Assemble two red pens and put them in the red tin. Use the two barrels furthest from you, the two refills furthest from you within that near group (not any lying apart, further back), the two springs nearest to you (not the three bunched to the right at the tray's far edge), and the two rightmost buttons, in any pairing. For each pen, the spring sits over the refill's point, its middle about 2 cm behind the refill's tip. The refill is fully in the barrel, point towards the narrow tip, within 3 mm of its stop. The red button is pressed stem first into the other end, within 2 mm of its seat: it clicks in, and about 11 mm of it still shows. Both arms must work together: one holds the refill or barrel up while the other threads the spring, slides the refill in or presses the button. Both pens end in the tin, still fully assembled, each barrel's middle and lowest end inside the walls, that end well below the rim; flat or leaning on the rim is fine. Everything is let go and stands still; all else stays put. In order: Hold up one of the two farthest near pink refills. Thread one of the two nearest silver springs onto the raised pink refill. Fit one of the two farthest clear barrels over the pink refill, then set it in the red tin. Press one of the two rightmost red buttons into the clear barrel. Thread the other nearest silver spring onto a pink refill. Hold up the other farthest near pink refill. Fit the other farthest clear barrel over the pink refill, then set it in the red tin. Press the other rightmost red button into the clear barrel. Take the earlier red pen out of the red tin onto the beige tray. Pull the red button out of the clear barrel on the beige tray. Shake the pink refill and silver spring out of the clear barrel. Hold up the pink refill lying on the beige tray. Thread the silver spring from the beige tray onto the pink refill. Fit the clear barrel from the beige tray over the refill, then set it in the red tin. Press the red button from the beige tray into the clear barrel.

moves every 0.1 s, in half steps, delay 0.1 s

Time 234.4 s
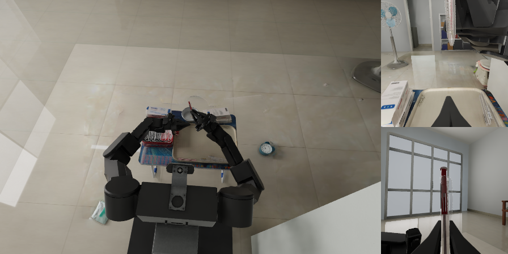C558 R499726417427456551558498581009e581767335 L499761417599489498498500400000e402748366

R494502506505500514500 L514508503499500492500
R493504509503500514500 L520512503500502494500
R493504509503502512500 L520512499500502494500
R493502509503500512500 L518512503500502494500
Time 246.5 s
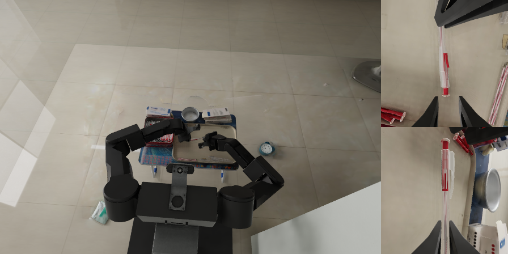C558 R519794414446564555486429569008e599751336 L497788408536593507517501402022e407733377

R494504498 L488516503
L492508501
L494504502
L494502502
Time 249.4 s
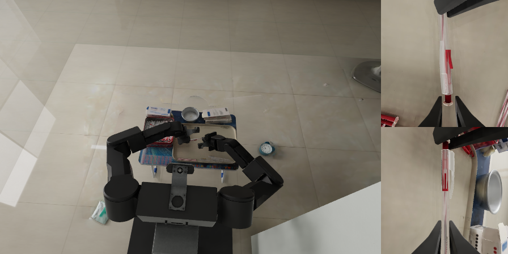C558 R518794413446564554486429569008e599751336 L496795408533594507518501402009e408736376

L498500502500500500495
L498500500500500500495
L500500502500500500495
L498500502500500500495
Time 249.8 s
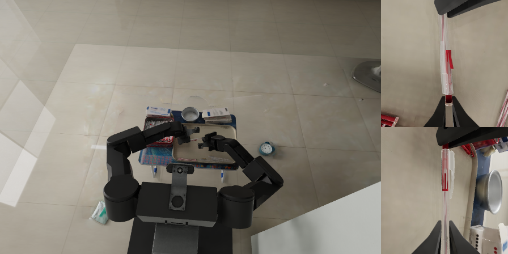C558 R518794413446564554486429569008e599751336 L496795408533594507518501402007e408736376

L498500502500500500506
hold
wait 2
R508498501
R516498505
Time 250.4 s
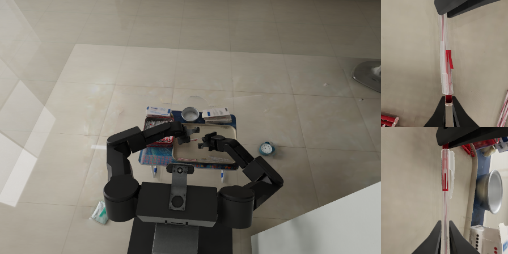C558 R518794413445564554486429569008e599751336 L496795408533594507518501402007e408736376

R526498506
R533498508
R549496511
R563498516502504496500
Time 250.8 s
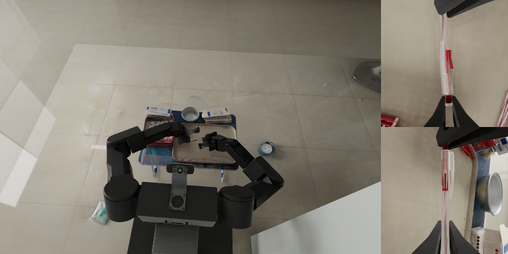C558 R518794413442562552486429569008e599751335 L496795408534594506517500402007e408736376

R573500519502506494500
R577506519501508492500
R578508521499510490500 L492500503
R574508521499510490500 L492500503
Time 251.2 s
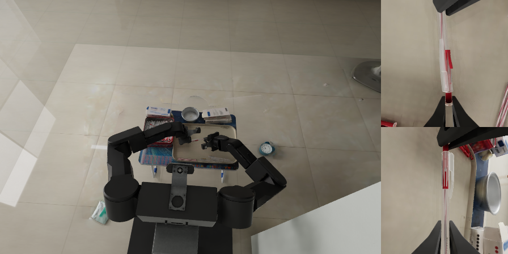C558 R521794413439561551486428568008e602749334 L497795407535594506517500401007e409736376

R576506523499510490500 L492500503
R555498516501506492500 L494500504
R539492515502504496500 L496498502
R539490513
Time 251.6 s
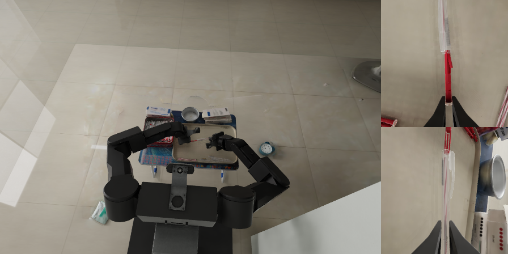C558 R529796415443563553486430570008e604747333 L496795408534594506517500401007e408736376

R541490515502504496500
R541490515502504494500
R533488516504504496500
R525484514504502498500
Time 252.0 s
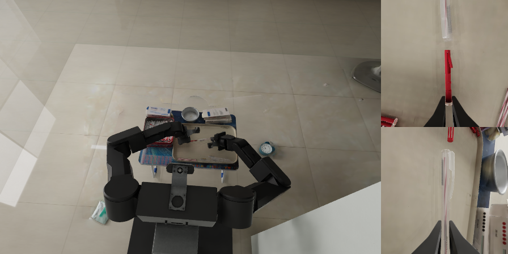C558 R532797415444564552486430570008e604746332 L496795408533594506517500402007e408736376

R523488511
R525488512504504496500
R525486512504504496500
R523486511
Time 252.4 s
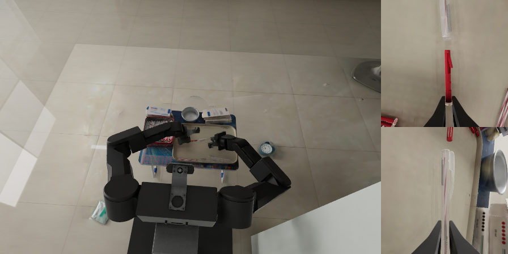C558 R532797415444564553486430570008e605746332 L496795408533594506517500402007e408736376

R517488509
R506492506
hold
hold
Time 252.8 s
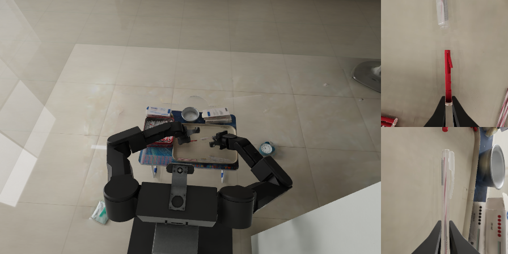C558 R534796416445564554486430570008e606744333 L496795408533594506517500402007e408736376

hold
R504492502503500484500
R508488501506500468500
R494472500510496467500 L492500499
R486474495510494467500 L482500497
R486480493508492467500 L472500494
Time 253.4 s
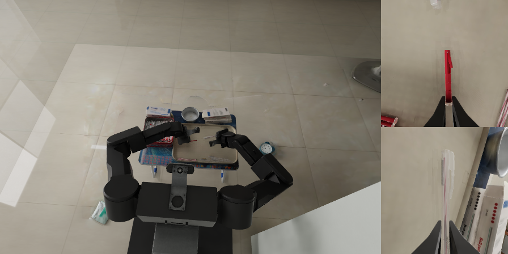C558 R540793418466573559470432567008e606742335 L494795408533594507518501402007e407736376

R482480493508492467500 L473500492
R480476497510494467500 L477500489
R468476496508492469500 L481500487
R466476496508492471500 L479502487
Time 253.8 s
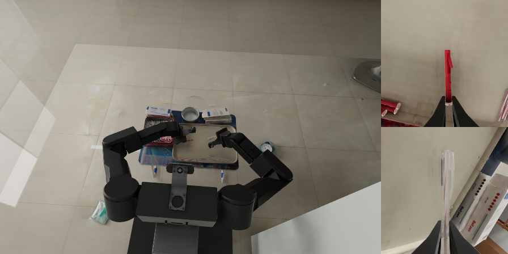C558 R544790418488577562451441564008e604739340 L489795408532594508518502402007e402735374

R472472498508492469500 L477502487
R474476498506492468500 L487502489
R470476500508492469500 L497502490
R466486498505492486500 L505500492
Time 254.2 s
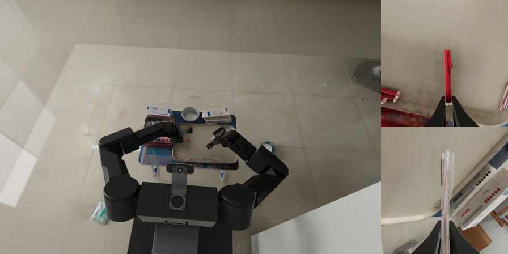C558 R545785418508575566437453561008e600739345 L485795407532594508519502402007e399734373

R470492496505492486500 L505500492
R482490497506496472500 L504502494
R468488498506494468500 L504500496
R460488501506492472500e459500541 L502500498
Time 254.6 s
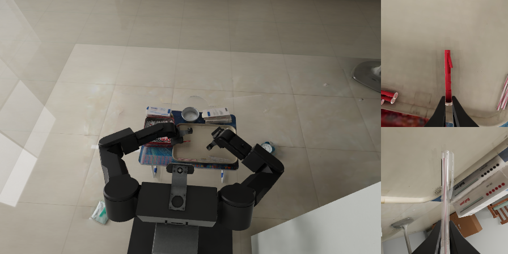C558 R546783418523569569428465559008e596740349 L486795407533594507518501402007e399735373

R468490502506494470500e462494539
R486488507506496464500
R476504502499498484500
R472512498
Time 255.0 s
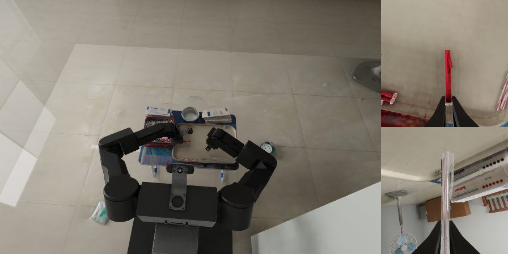C558 R544779419536558573420479556008e590741354 L486795407533594507518501402007e399735373

R484512495
R488512495
R486512495
R486512495
R486512495
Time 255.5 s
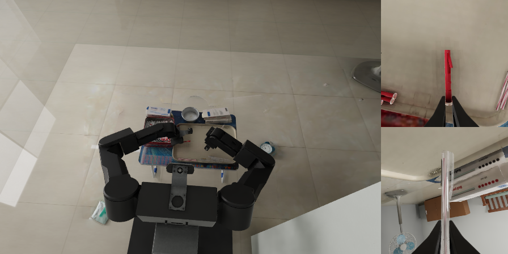C558 R543779419535559573420478556008e589741355 L486795406533594507518501402007e399735373

R490510495
R496508494
R498506496
hold
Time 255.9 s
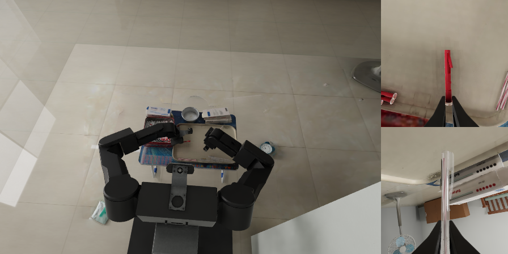C558 R542780418534560572420478556008e588742355 L486795406533594507518501402007e399735373

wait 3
R497500492512498495500
R495500486522498493500
R490506477520498493500
R493504480510496495500
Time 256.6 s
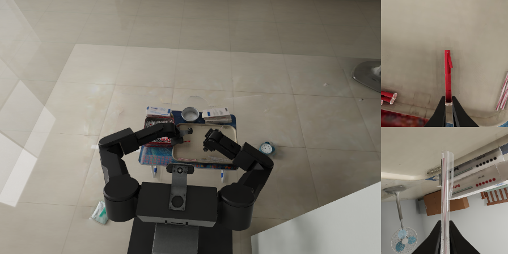C558 R542781417538550578420476555008e588745353 L486795406533594507518501402007e399735373

R493498486510496497500e508492499
R493488490520498495500e506494500
R497494486517496491500
R503490490518498493500
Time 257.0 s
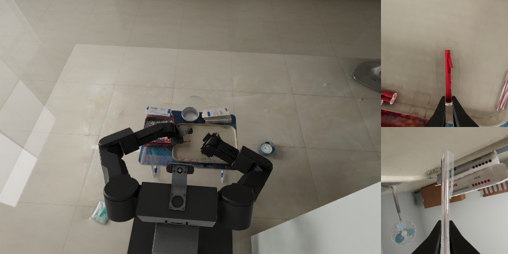C558 R539780416538541583419472551008e587747352 L486795406533594507518501402007e399735373

R503500486508498495500
R507502488
R508496495
R508494497
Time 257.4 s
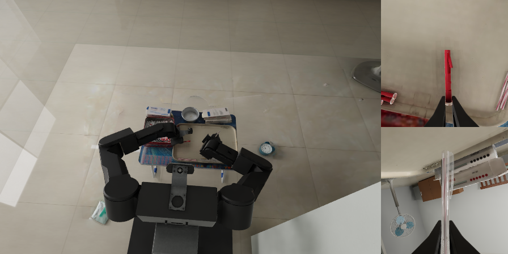C558 R539781414538538584418472550008e587748351 L486795406533594507518501402007e399735373

R510494497
R510494497
R508494499
R504496500
R502496500
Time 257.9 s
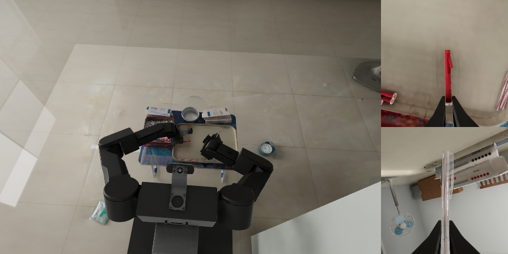C558 R540781414538538584418472550008e588748351 L486795406533594507518501402007e399735373

R504496502
hold
hold
hold
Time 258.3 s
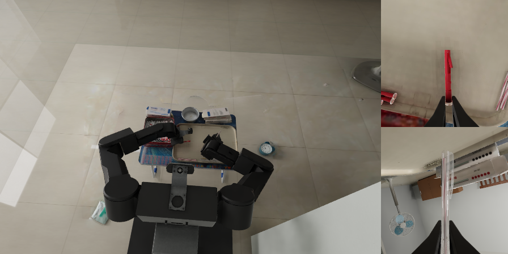C558 R540781414538537584418472550008e588747351 L486795406533594507518501402007e399735373

hold
R500500500500500500514
hold
R500500500500500500496
R500500500500500500492
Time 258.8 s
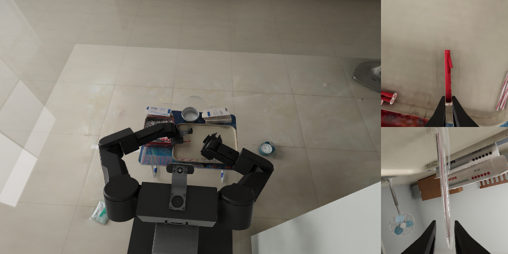C558 R540781414538537584418472550015e588747351 L486795406533594507518501402007e399735373

hold
hold
hold
hold
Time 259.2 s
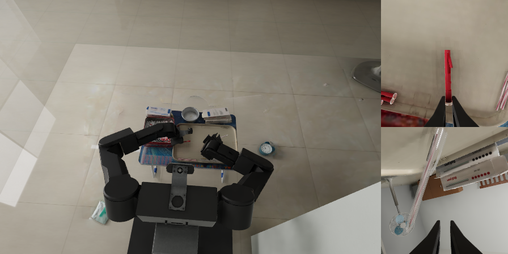C558 R540781414538537584418472550011e588747351 L486795406533594507518501402007e399735373

hold
R500500500500500500495
R500500500500500500495
R500500500500500500495
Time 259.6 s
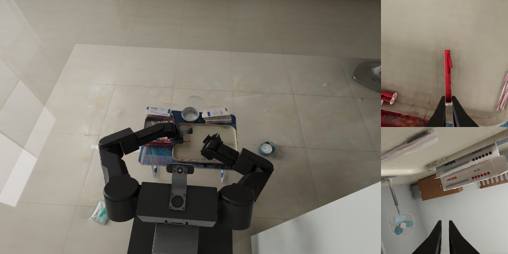C558 R540781414538537584418472550002e588747351 L486795406533594507518501402007e399735373

hold
hold
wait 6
R506502502493506514526
R512502503486512527526
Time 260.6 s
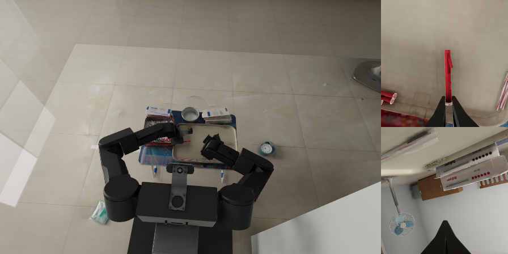C558 R540782413538540583419471551008e589747350 L486795406533594507518501402007e399735373

R522496507484516531517
R524504502482516531500
R524508500482518529500
R522512501480518531500
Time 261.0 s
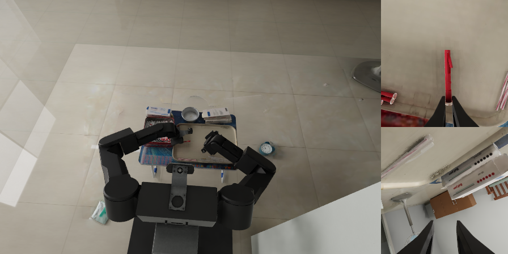C558 R542780414533558574432461562024e591747348 L486795406533594507518501402007e399735373

R522516503480518531500
R526516502480520529500e522480497
R524520500480520529500e524472498
R533512508481518523500
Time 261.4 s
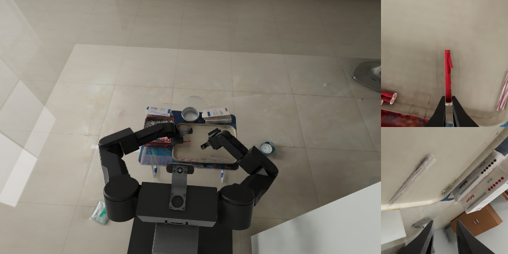C558 R544784412525575561449457574024e594746346 L486795406533594507518501402007e399735373

R525502512482518527500
R523504515484518529500
R525506514484518529500e520476497
R527508512482520529500e520476497
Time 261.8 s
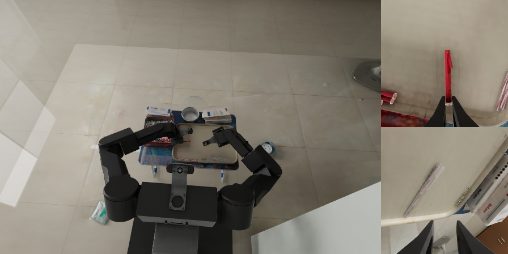C558 R545787412511587547466458584024e597743345 L486795406533594507518501402007e399735373

R531508514482520525500
R523516511480520529500
R523516511482520531500
R527518508482520529500
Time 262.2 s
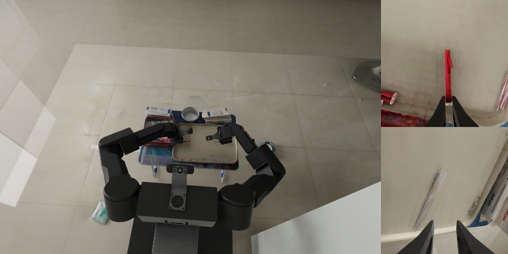C558 R548789413496594535483465592024e600741344 L486795406533594507518501402007e399735373

R526520506480520529500
R522520507480520529500
R524520506480520529500
R522522505478520532500
